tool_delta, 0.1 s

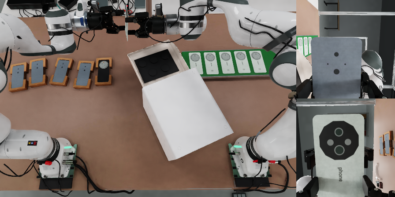R -108 650 600, -100 0 -2, 0 100 0, 73. L -116 645 632, 100 -1 2, -1 -100 0, 89. Camera 1047, -2 94 35, 100 2 0

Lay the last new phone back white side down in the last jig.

R501499503500500500490 L500500500500500500499
